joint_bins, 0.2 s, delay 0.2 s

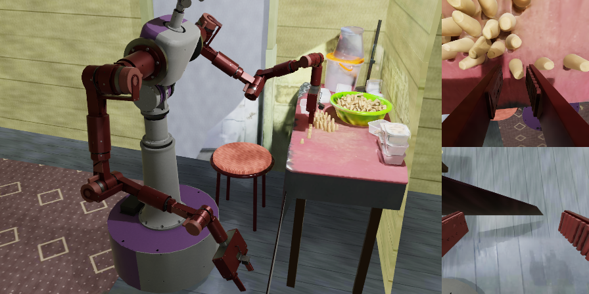R joints 116 -78 -86 -78 16 51 -8, 545 -400 -275, 51 -1 -86, 0 -100 1, 92. L joints 13 77 -55 -76 -40 115 -34, 636 358 40, 1 -1 -100, 1 -100 1, 23. Base. Head 47 47. Camera 797 -1373 804, -30 83 -48, 94 34 0

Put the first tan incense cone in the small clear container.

128 128 128 128 128 128 128 255 129 128 128 129 129 126 128 62 128 128 128 128 128
